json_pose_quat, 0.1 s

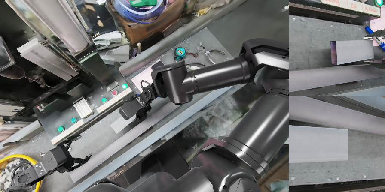R 262 -126 101, -5 59 -81, 100 10 1, 49. L 255 97 159, 1 -62 -78, -100 -2 0, 78. Camera 192 -151 758, 17 -11 -98, -56 -83 0
{"right": {"position": [0.262, -0.126, 0.101], "rotation": [0.229, -0.638, -0.705, -0.211], "gripper": 0.049}, "left": {"position": [0.255, 0.097, 0.159], "rotation": [0.229, 0.675, -0.661, 0.235], "gripper": 0.078}}

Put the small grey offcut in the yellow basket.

{"right": {"position": [0.257, -0.059, 0.106], "rotation": [0.234, -0.649, -0.690, -0.218], "gripper": 0.033}}
